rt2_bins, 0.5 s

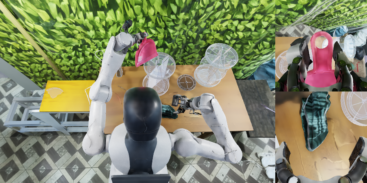R 278 -258 177, 28 59 -76, 95 -26 15, 120. L 662 -50 453, 66 -59 -46, -10 -68 72, 41. Camera -137 7 1208, 46 0 -89, -2 -100 -1

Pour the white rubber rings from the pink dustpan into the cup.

0 128 128 128 128 128 128 0 129 86 140 123 111 124 255
